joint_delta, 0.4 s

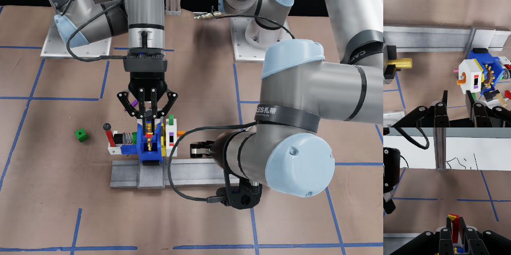R joints 116 -78 115 -174 -109 16, 570 -45 252, 75 1 -66, 3 -100 1, 16. L joints -96 -130 -50 -118 72 -8, 606 86 240, -48 -27 -84, 16 -96 22, 28. Camera 869 17 792, -49 6 -87, 2 100 5

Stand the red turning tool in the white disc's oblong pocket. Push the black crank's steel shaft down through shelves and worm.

R530536470501478522484 L500500500501501502499
